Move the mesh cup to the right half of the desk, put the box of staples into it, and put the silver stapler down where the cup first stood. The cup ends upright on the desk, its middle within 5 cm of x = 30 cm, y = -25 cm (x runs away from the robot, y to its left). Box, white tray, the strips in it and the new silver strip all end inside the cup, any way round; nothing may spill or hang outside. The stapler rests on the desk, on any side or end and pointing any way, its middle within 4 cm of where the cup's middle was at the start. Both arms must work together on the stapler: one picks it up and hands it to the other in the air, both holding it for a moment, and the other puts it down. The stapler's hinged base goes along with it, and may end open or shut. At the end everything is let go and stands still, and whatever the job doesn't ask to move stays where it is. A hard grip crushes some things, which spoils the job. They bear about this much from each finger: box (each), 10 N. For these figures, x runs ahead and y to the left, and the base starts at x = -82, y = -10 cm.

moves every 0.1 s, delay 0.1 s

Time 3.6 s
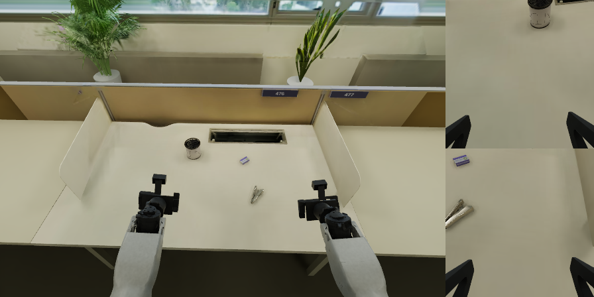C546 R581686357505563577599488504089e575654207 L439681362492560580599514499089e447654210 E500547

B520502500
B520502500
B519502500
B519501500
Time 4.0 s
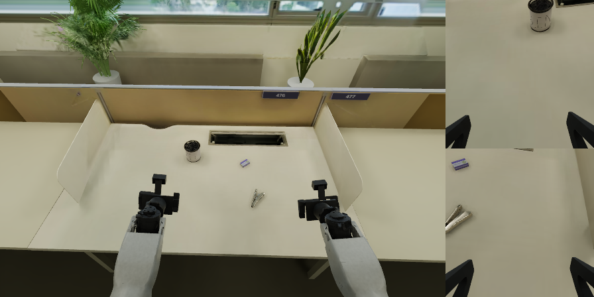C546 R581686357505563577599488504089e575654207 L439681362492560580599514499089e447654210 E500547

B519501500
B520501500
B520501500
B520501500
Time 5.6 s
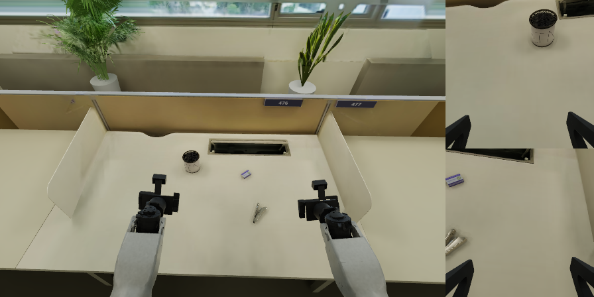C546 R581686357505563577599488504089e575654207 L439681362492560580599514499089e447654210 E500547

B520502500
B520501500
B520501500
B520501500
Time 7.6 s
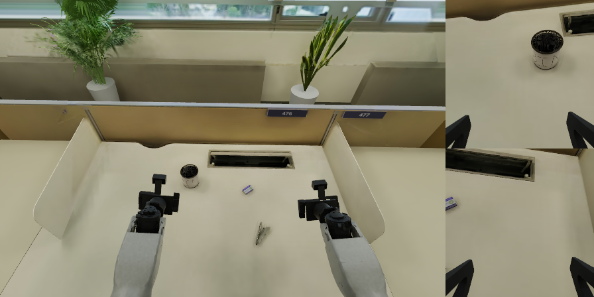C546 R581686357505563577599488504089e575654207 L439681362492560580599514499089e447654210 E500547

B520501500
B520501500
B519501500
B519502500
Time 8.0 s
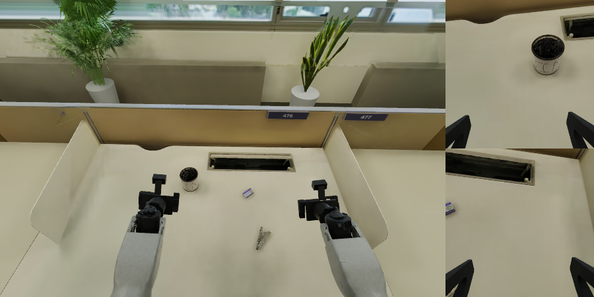C546 R581686357505563577599488504089e575654207 L439681362492560580599514499089e447654210 E500547

B519502500
B520502500
B520502500
B520501500
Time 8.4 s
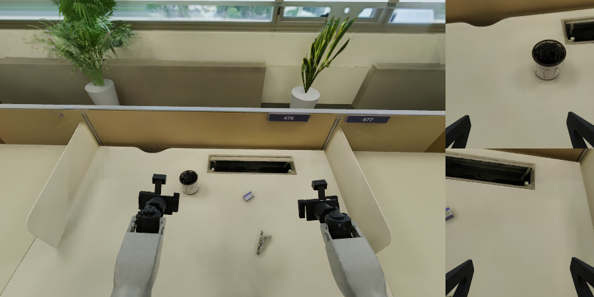C546 R581686357505563577599488504089e575654207 L439681362492560580599514499089e447654210 E500547

B520501500
B519501500
B519501500
B519501500
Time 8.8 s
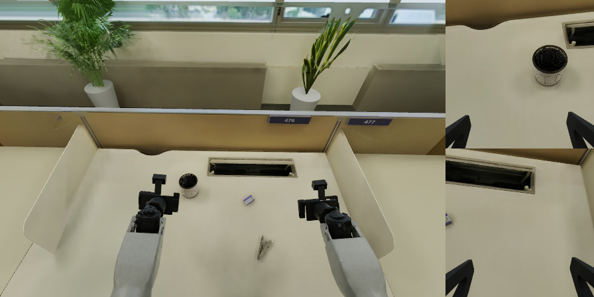C546 R581686357505563577599488504089e575654207 L439681362492560580599514499089e447654210 E500547

B519501500
B520502500
B520502500
B520502500
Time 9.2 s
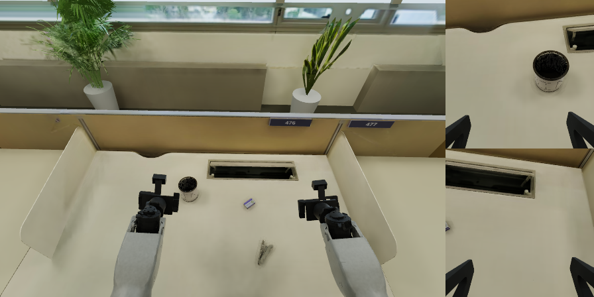C546 R581686357505563577599488504089e575654207 L439681362492560580599514499089e447654210 E500547

B520502500
B520501500
B519501500
B519501500
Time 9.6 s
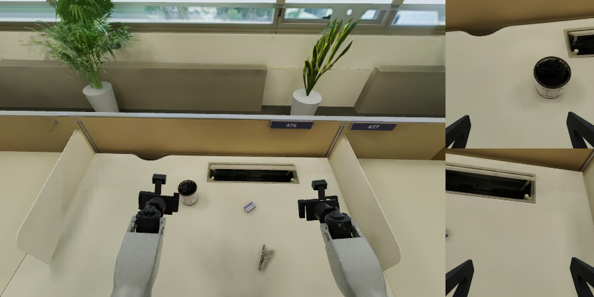C546 R581686357505563577599488504089e575654207 L439681362492560580599514499089e447654210 E500547

B519501500
B519501500
B520502500
B520502500
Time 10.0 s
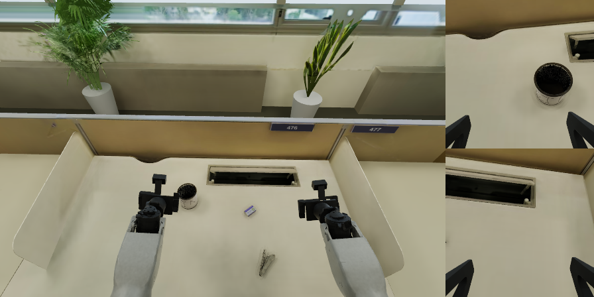C546 R581686357505563577599488504089e575654207 L439681362492560580599514499089e447654210 E500547

B520502500
B520501500
B520501500
B519501500
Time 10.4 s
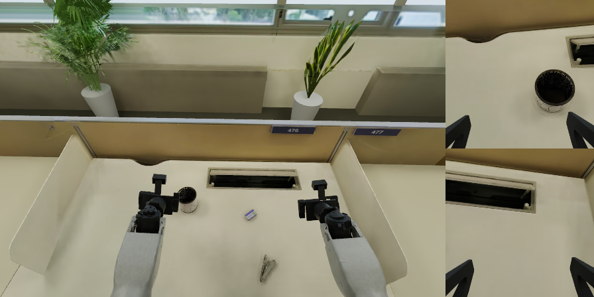C546 R581686357505563577599488504089e575654207 L439681362492560580599514499089e447654210 E500547

B519501500
B519501500
B519501500
B520502500
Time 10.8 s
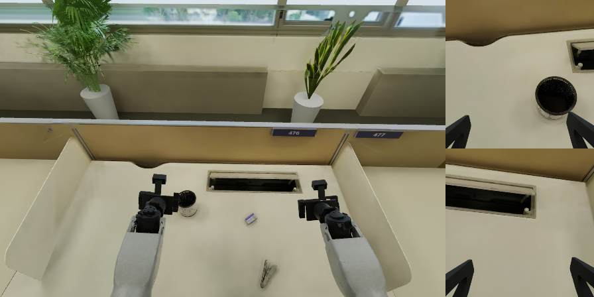C546 R581686357505563577599488504089e575654207 L439681362492560580599514499089e447654210 E500547

B515502499
B510502500
B505501500
hold
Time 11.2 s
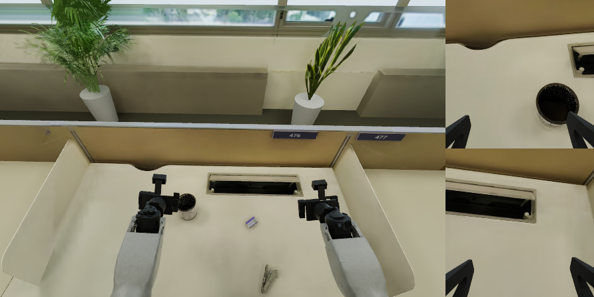C546 R581686357505563577599488504089e575654207 L439681362492560580599514499089e447654210 E500547

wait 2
B506501500
B510501500
B515501500
B513501500
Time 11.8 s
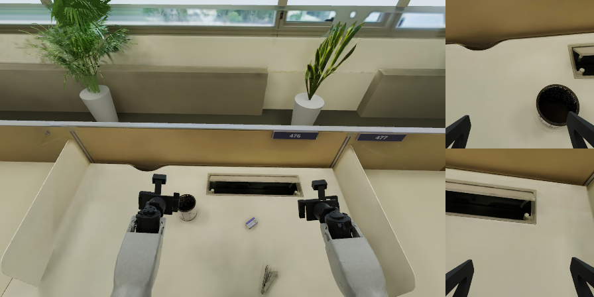C546 R581686357505563577599488504089e575654207 L439681362492560580599514499089e447654210 E500547

B509501500
B505501500
hold
hold
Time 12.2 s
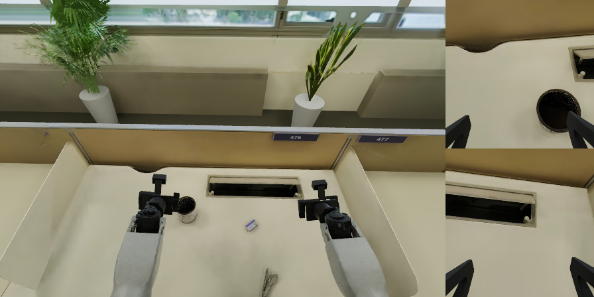C546 R581686357505563577599488504089e575654207 L439681362492560580599514499089e447654210 E500547

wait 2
R500507500e500507500 L500507500e500507499
R500514500e500514500 L500514500e500514500
R500520500e500520500 L500521500e500520499
R500522500e500522500 L500523500e500522499
R500523500e500523500 L500522500e500523500
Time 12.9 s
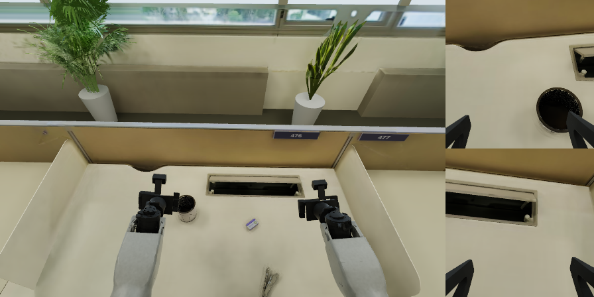C546 R581686357505563577599488504089e575654207 L439680362492560580599514499089e447654210 E500547

R500523500e500523500 L500523499e500523500
R500523500e500523500 L500523500e500523500
R500523500e500523500 L500523500e500523500
R500523500e500523500 L500523500e500523500
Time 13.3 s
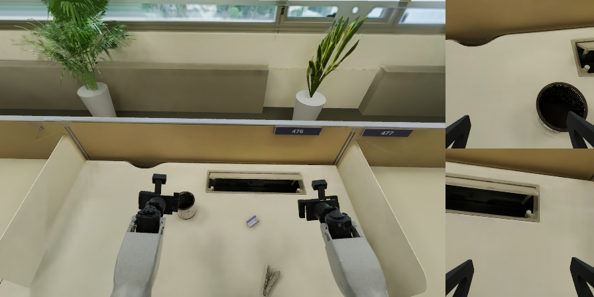C546 R581686357505563577599488504089e575654207 L439680362492560580599514499089e447654210 E500547

R500523500e500522500 L500523500e500522500
R500516500e500516500 L500517500e500516500
R500511500e500511500 L500510500e500511500
R500506500e500507500 L500506500e500507500
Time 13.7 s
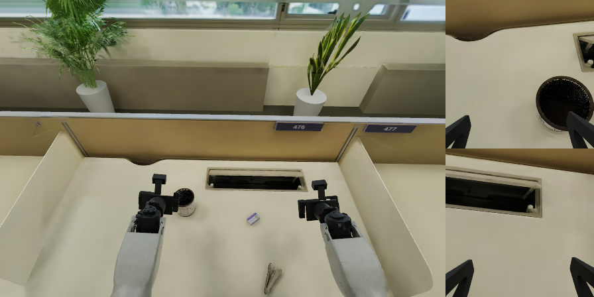C546 R581686357505563577599488504089e575654207 L439681362492560580599514499089e447654210 E500547

R500504500e500506500 L500504500e500506500
R501504500e501507500 L500504500e500507500
R500506500e501507500 L500506500e500507500
R500505500e500506500 L500505500e500506500
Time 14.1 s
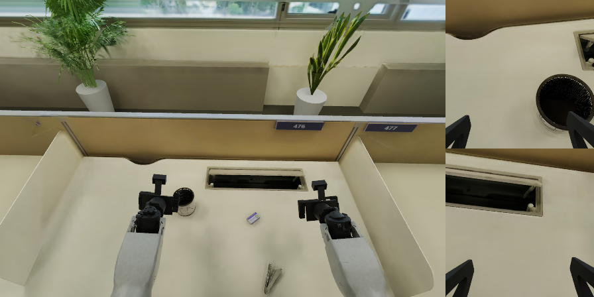C546 R581687357505563577599488504089e575654207 L439681362492560580599514499089e447654210 E500547

R500504500e500506500 L500504500e499506500
R500504500e500507500 L500504500e499507500
R500505500e500507500 L499505500e500507500
R500505500e500506500 L500504500e500506500
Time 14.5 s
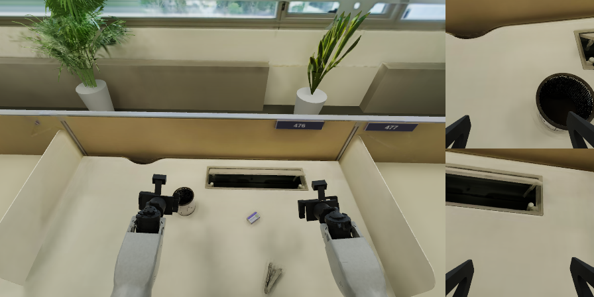C546 R581687357505563577599488504089e575654207 L439681362492560580599514499089e447654210 E500547

R500504500e500506500 L501504500e500506500
R500504500e500506500 L500504500e500506500
R500506500e500506500 L500506500e500506500
R500504500e500505500 L500505500e500505500
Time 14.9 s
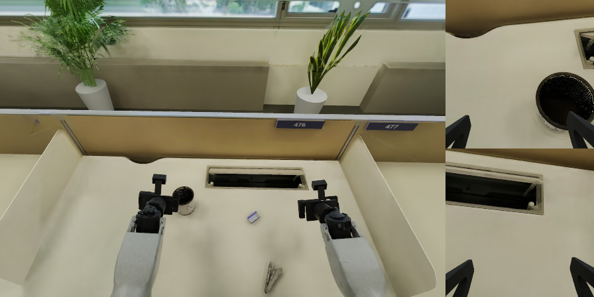C546 R581686357505563577599488504089e575654207 L439681362492560580599514499089e447654210 E500547

R500504500e500505500 L500504500e500505500
R499504500e501506500 L500504500e500506500
R500505500e501507500 L500504500e500507500
R501506500e500507500 L500505500e500507500
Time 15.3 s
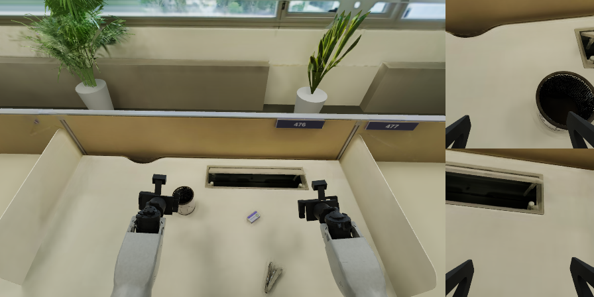C546 R581686357505563577599488504089e575654207 L439681362492560580599514499089e447654210 E500547

R500505500e500506500 L500505500e500506500
R499503500e500505500 L500504500e499505500
R500502500e500505500 Le499505500
R500502500e500505500 Le500505500
R500502500e500505500 Le500505500
R500502500e500505500 Le500505500
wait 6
R497502501499496499473
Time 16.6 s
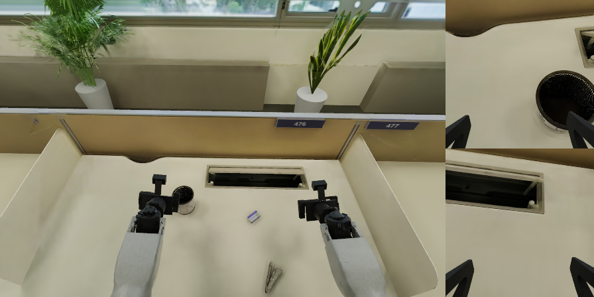C546 R581687357505563577599488504089e576654207 L439681362492560580599514499089e447654210 E500547

R494503501499492499473
R489504502497484496487 L501502502499501499500
R485504504496477494500 L501503502
R483503507495469492500 L502504503498501499500
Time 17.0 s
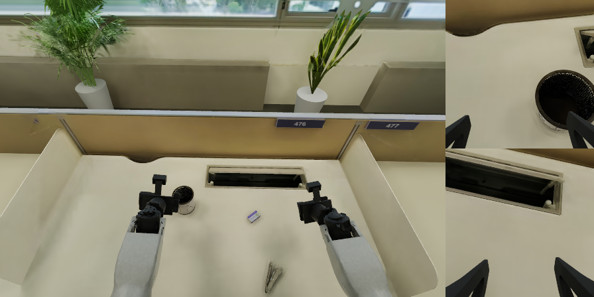C546 R574689357492566575597488521061e583652208 L439682362493560580599513499089e447654210 E500547

R483502508495465490500e571478534 L502503504
R480503509495461489500e571473544 L503503506498502498465
R476504508494457489500e566468554 L504504506497502498465
R477504509494457489500e555467559 L503505506496502498479
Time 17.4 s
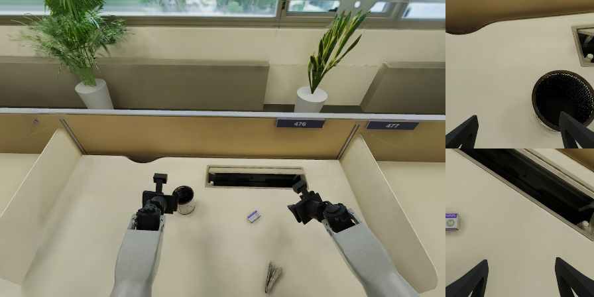C546 R564691358469571563580483557062e603647217 L440683363495562578599511497065e447654212 E500547

R490501509496468490500e539473548 L502503505
R492500511496471491500e527476547 L502503505498502499500
R498498511498481494500 L502503503
R493498512498481495500 L502504505498502499500
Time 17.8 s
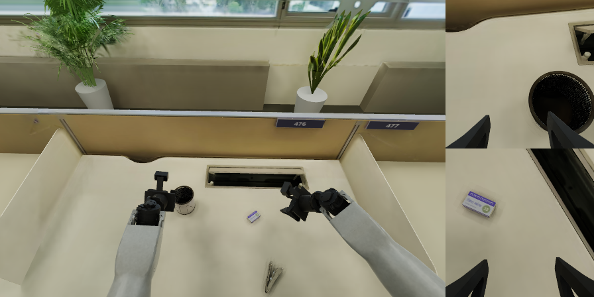C546 R556693358454579541547482586062e615638233 L441684365498565576599509495053e445653215 E500547

R490499507498484496500 L502503504
R485503505497480495500 L502504505497501498500
R489499508499484496500 L502503503
R488498511498482496500 L503504505497502499500
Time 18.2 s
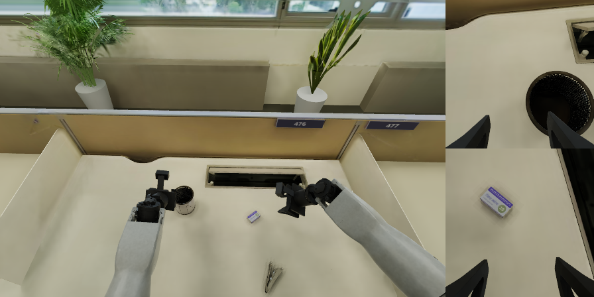C546 R551695358450583524521485596062e617633244 L441685366500567574599507493053e445653218 E500547

R489497509499485497500 L502503504
R484498511498481496500 L502504506498502499500
R485498507498484497500 L501503504
R482501507497480495500 L502504504497501498500
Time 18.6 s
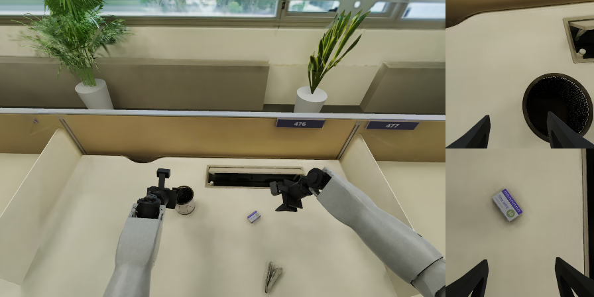C546 R547696359450586508496488599062e614630255 L442686368502569572599506491053e444653220 E500547

R484498508499484497500 L502503503
R480498511498479496500 L503503505498502499500
R475500509496472496500 L503503506498502499500
R473505510495469494500 L502505506497502498500
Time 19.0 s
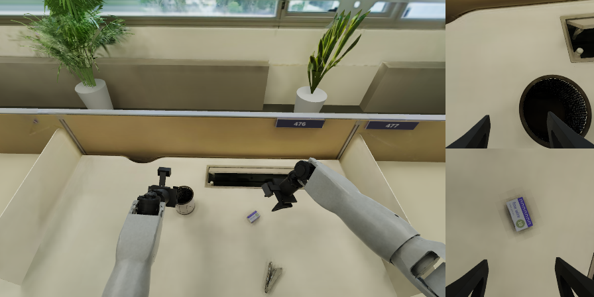C546 R542698359456589489466494594062e606626267 L443687369505571570599504489053e443652223 E500547

R470504512498478497500 L502504505497502498500
R474508508499485498500 L502503505498502499500
R485516502499492499500 L501502504498501499500
R495523497 L501502503
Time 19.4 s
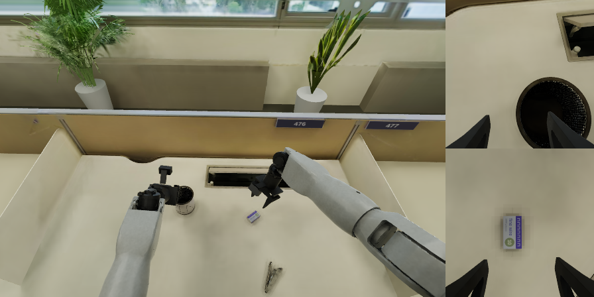C546 R531700363465590474439499579062e591622279 L444689371508573568599501487053e442652226 E500547

R500520497 L501502502e492500503
R499513498 L502502501e491500502
R498506499
R497503499 L497501501
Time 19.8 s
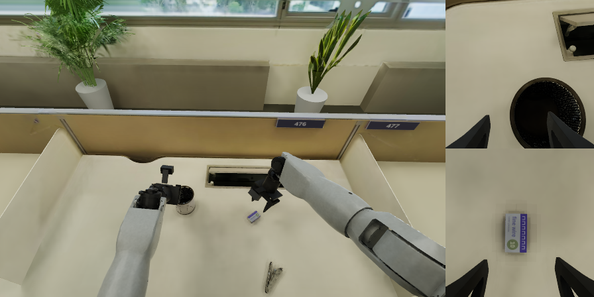C546 R533706362467590473439501579062e587622280 L446689372510574567599500486053e440651227 E500547

R496502499 L498500501
R497502499 L498500500
R497503499
R498503499
R498502499
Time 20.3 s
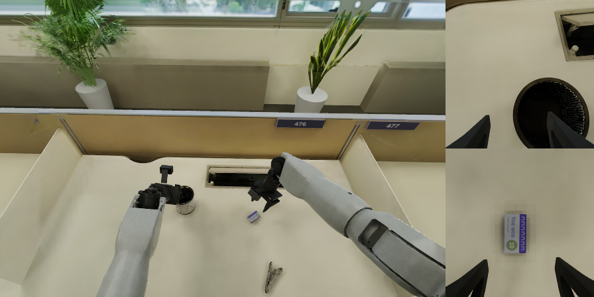C546 R532706362466590473439501579062e587623280 L445689372509574567599500486053e439651227 E500547

hold
hold
hold
L500502500
L500502500
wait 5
R501504499 L500505501
R501507498 L500507502
R501514496501501500500 L500513505499501500500
R501520494500502499500 L501518507
